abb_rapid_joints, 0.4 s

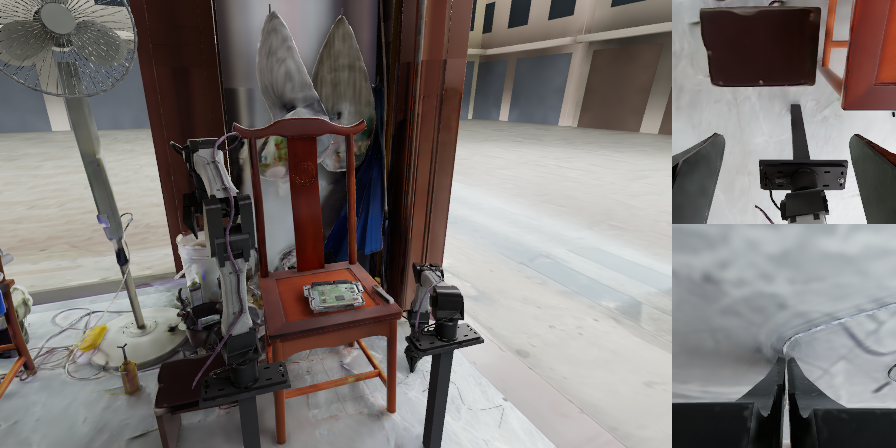R joints -21 193 113 -12 4 39, 331 -394 14, -4 -5 -100, -86 -50 6, 2. L joints 11 85 110 -88 5 9, 270 323 733, 46 -1 -89, 0 -100 1, 87. Camera -738 280 1094, 90 -28 -34, -30 -95 0
T_ROB_R: MoveAbsJ [-20.9,192.6,113.4,-11.7,3.8,38.7], vmax, fine, tool0;
T_ROB_R: g_MoveTo 1.9;
T_ROB_L: MoveAbsJ [11.0,85.4,110.2,-88.2,5.3,9.3], vmax, fine, tool0;
T_ROB_L: g_MoveTo 87.0;

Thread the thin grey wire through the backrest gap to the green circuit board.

T_ROB_R: MoveAbsJ [-21.1,188.6,112.4,-11.0,4.3,39.4], vmax, fine, tool0;
T_ROB_R: g_MoveTo 0.0;
